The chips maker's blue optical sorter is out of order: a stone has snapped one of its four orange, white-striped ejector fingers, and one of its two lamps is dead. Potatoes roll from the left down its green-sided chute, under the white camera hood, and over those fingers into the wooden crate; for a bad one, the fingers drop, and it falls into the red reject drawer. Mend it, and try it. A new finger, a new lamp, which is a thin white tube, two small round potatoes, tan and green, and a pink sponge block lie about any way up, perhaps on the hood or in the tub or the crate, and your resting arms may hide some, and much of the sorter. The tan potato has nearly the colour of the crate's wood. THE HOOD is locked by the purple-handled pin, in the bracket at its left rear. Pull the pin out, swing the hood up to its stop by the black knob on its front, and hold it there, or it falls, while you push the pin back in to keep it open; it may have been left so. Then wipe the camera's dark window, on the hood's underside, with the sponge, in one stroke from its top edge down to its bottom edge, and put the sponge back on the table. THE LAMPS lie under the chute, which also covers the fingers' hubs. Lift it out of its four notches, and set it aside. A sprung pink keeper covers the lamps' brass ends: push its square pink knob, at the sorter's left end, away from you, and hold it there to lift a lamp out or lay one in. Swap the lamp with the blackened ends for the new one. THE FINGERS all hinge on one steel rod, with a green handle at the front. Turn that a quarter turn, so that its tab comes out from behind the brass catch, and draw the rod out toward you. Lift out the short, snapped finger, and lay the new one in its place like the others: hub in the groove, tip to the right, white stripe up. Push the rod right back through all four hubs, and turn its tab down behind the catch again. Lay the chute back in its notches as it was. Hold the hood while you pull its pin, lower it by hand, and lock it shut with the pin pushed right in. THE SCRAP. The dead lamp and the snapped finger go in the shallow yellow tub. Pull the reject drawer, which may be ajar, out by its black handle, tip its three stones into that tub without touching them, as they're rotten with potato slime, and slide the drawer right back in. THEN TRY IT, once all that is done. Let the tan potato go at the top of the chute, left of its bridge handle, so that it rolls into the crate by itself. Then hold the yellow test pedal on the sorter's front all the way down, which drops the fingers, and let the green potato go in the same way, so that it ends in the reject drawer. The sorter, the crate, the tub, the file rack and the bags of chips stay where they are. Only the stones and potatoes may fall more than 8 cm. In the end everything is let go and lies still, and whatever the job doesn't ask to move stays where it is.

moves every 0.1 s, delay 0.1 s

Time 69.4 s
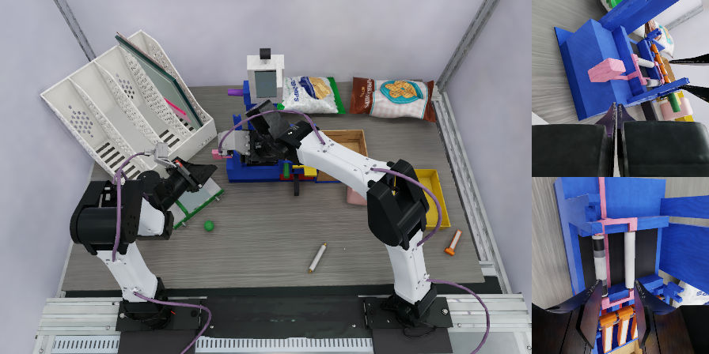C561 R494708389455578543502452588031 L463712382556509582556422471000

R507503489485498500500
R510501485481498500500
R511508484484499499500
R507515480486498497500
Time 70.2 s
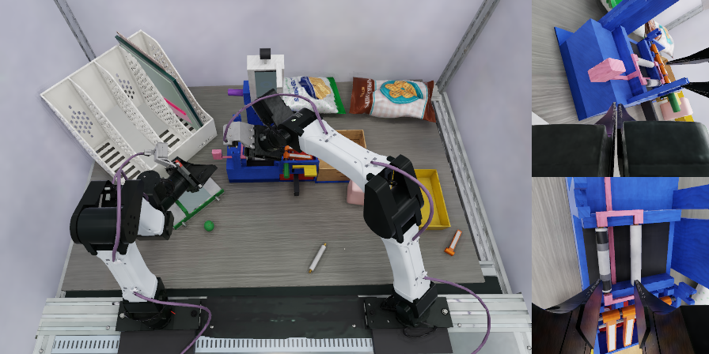C561 R497708389453583532503466594031 L463712382556509582556422471000

R495507485497497498500
R495507486497497498500
R494507486497497498500
R494507486497497498500
R494507486497497498500
R494507486497497498500
R494506486497497498500
R495506487497497498500
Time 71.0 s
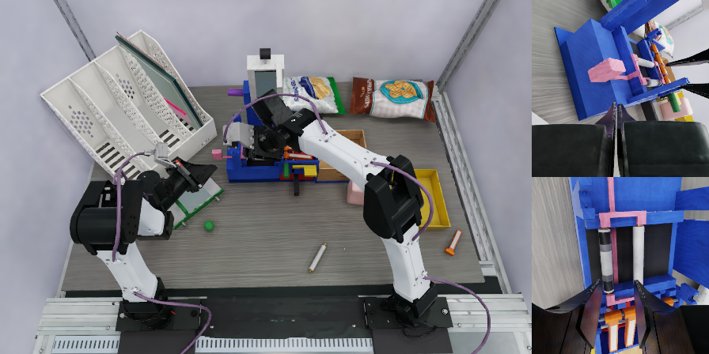C561 R496708388453583531503467594031 L463712382556509582556422471000

R498506491498498498500
R501505495
R502504497
R502504497
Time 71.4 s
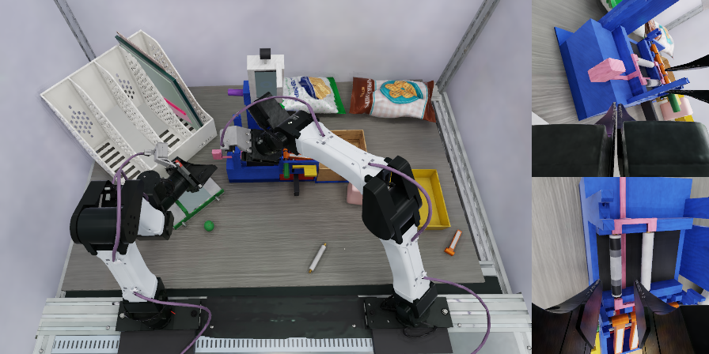C561 R495708386453584529501468595031 L463712382556509582556422471000

R502504497
R502504497
R502504497
R502504497
R501504497
R501503497
R501503498
R501503498
R501503498
R501503498
R501503498
R502510497 L502503510501502501500
R502516496498499499500 L503506520501503502500
R501515496 L504505525501504503500
R498506500 L504505526501504503500
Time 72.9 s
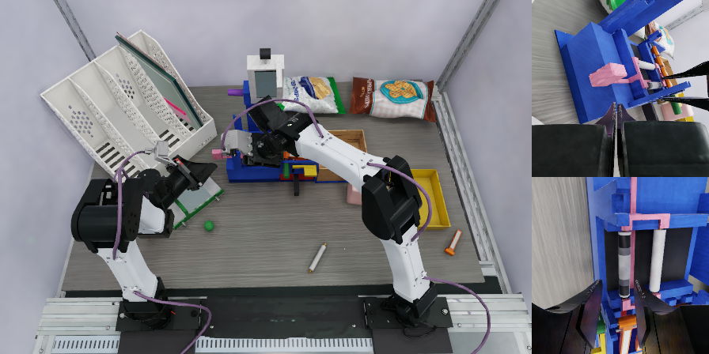C561 R496712384456586526500471596031 L463712386556508582556423469000

R496501502 L503505518500503503500
R496501502 L503506514500503502500
R493501504500499501500 L502508512
R490500506498499501500 L502507513
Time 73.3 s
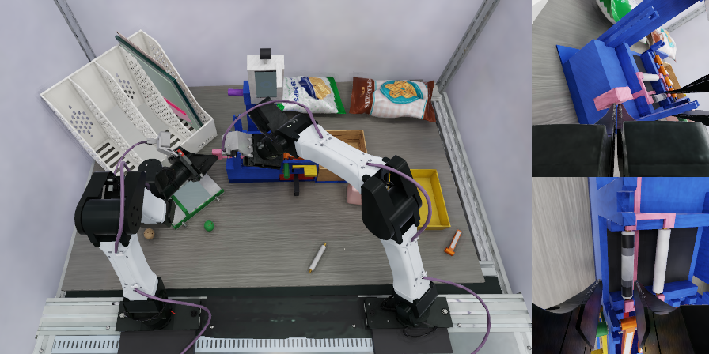C561 R496712384455586526500471596031 L464712390558508581556424467000

R485501511499499502500 L500506516
R483501513501499503500 L500504517
R488499509502499503500 L499504514
R490499507502500503500 L499504511
